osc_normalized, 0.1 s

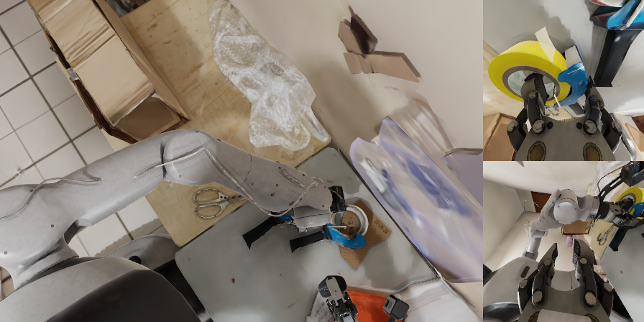R 379 -131 284, 24 97 0, 13 -4 -99, 29. L 440 26 39, -1 0 -100, -44 -90 0, 70. Camera 255 21 1208, 12 18 -98, 82 -57 0

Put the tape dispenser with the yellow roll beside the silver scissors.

[0.000, 0.000, 0.000, 0.000, 0.000, 0.000, 0.50, -0.018, 0.034, 0.075, 0.001, -0.002, -0.004, 0.50]
